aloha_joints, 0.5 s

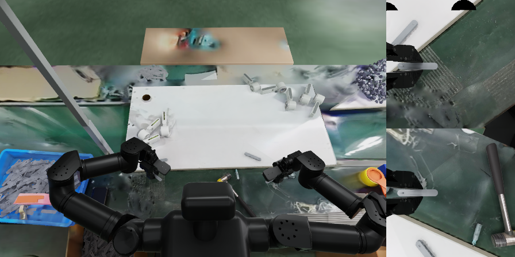R joints -95 -98 114 -128 9 10 74, 307 -387 37, 0 0 -100, 92 40 0, 15. L joints 65 117 47 -128 4 23 -65, 339 236 36, -1 0 -100, -79 62 0, 15. Camera -98 33 1222, 52 0 -86, -2 -100 -1
[1.134, 2.035, 0.819, -2.232, 0.077, 0.409, -1.130, 0.14, -1.654, -1.719, 1.987, -2.238, 0.156, 0.167, 1.291, 0.14]

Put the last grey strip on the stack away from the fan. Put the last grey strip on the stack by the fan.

[1.209, 2.126, 0.939, -2.154, 0.302, 0.715, -1.046, 0.00, -1.676, -1.440, 1.979, -2.262, -0.109, 0.763, 1.168, 0.00]
